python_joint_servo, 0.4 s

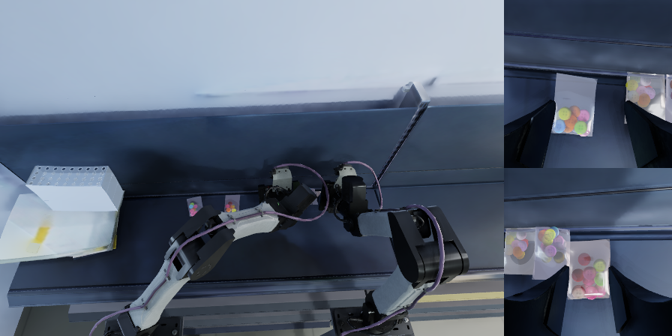R joints 6 97 32 28 -3 11, 382 -257 23, 79 12 -60, 2 -98 -18, 45. L joints -56 137 99 -15 -46 -46, 390 -88 25, 83 5 -56, 8 -100 2, 80. Camera -89 15 914, 57 -2 -82, -5 -100 -1
right.servo_j([0.103, 1.697, 0.567, 0.486, -0.045, 0.192])
right.gripper.move(0.045)
left.servo_j([-0.983, 2.386, 1.719, -0.265, -0.800, -0.794])
left.gripper.move(0.080)

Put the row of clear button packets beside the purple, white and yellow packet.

right.servo_j([0.100, 1.740, 0.607, 0.513, -0.019, 0.197])
right.gripper.move(0.034)
left.servo_j([-0.981, 2.381, 1.701, -0.273, -0.787, -0.792])
left.gripper.move(0.081)
